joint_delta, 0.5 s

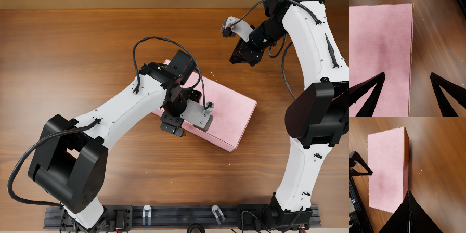R joints 3 131 126 -84 -26 -57, 438 -147 161, -4 45 -89, 86 -44 -25, 0. L joints -33 109 78 -52 22 82, 274 -14 102, -12 -39 -91, -89 44 -7, 90. Camera 65 30 788, 30 0 -95, -1 -100 0

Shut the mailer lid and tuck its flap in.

R500516533483493493500 L501462514508504522501
